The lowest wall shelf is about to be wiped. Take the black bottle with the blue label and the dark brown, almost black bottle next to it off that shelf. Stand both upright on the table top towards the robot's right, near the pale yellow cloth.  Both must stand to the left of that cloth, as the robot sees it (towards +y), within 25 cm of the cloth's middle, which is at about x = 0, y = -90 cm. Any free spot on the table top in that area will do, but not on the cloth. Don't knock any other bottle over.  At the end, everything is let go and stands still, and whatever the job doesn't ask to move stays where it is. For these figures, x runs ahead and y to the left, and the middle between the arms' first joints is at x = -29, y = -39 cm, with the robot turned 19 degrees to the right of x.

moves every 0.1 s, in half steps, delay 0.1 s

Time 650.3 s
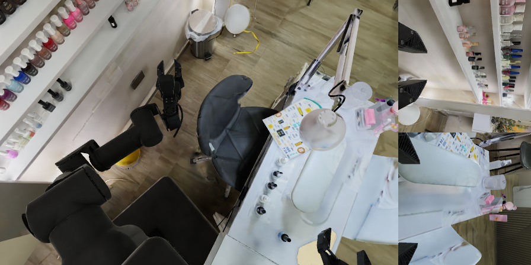C575 R614692218547556568582500443108e523686138 L465694375489521597599500512043e402684264

L439504542500488500500e504502500
L440502541500488500500
L436502541500486500500
L440502541500488500500
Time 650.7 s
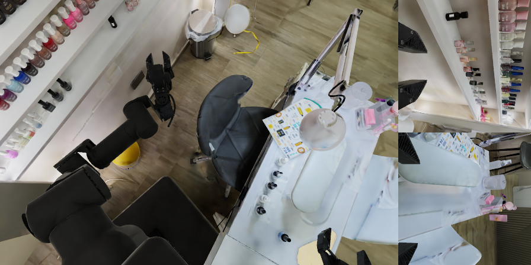C575 R614692218547556568582500443108e523686138 L455695382481521596598500519043e402684265

L440500541501488502500
L437500543501488502500
L439502542500488500500
L438500540500488500500
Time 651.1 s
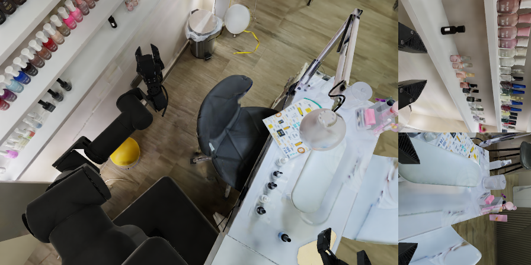C575 R614692218547556568582500443108e523686138 L441695392472521594596500528043e402683267

L438500540502488499500
L439500539502488499500e512500512
L439502539500488500500e514500515
L438502540500486500500
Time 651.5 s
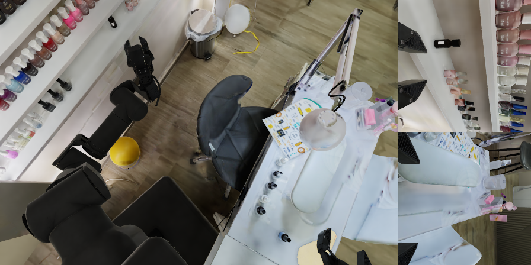C575 R614692218547556568582500443108e523686138 L429695399465520591593500536043e403682270

L443502537501488502500
L463498525501492502500
L470498520500494500500
L470498520500494500500
